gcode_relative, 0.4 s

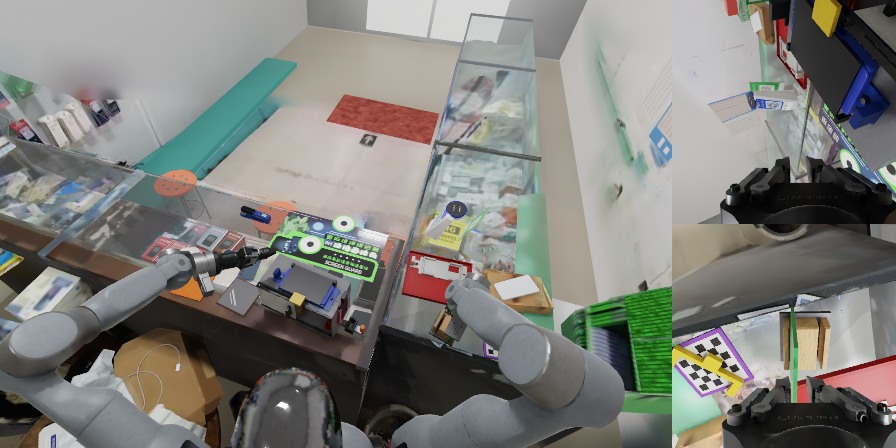R 385 -459 162, 31 -24 -92, 62 78 0, 17. L 593 96 264, 41 -86 -31, 13 39 -91, 17. Camera -105 -49 1154, 67 -5 -74, -6 -100 1

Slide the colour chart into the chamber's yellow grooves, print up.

T1 G91 G1 X0.0 Y0.0 Z0.0 A0.0 B0.0 C0.0 S18.0
T2 G91 G1 X71.6 Y145.5 Z-142.4 A30.9 B-2.5 C-2.2 S17.9
